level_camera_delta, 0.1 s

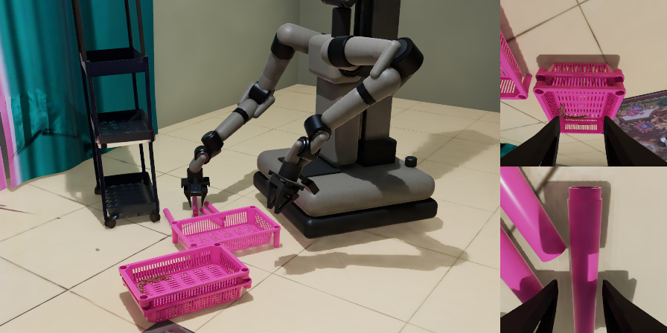R -196 860 1961, 1 100 1, -99 1 -11, 37. L 67 667 1497, -39 89 -21, 47 0 -88, 37. Camera 881, 0 34 94, 100 0 0

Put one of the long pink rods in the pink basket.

R500504499500500501502 L500500500500500500501
